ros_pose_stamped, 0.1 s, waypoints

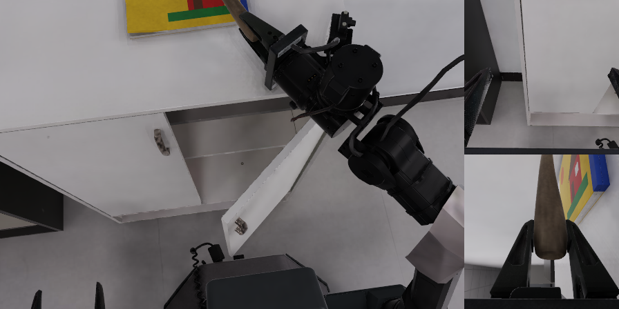R 445 -35 54, 84 54 -2, -1 -2 -100, 28. L 128 334 -257, 99 0 -15, 1 -100 5, 106. Camera 105 30 544, 30 -4 -95, -13 -99 0
right_pose: {position: {x: 0.4454, y: -0.0349, z: 0.0542}, orientation: {x: -0.627, y: 0.338, z: -0.340, w: 0.614}}
right_gripper: {position: 0.0275}
left_pose: {position: {x: 0.1277, y: 0.3340, z: -0.2570}, orientation: {x: 0.757, y: 0.020, z: 0.653, w: 0.016}}
left_gripper: {position: 0.1060}

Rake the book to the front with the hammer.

right_pose: {position: {x: 0.4453, y: -0.0350, z: 0.0546}, orientation: {x: -0.627, y: 0.335, z: -0.344, w: 0.613}}
right_gripper: {position: 0.0000}
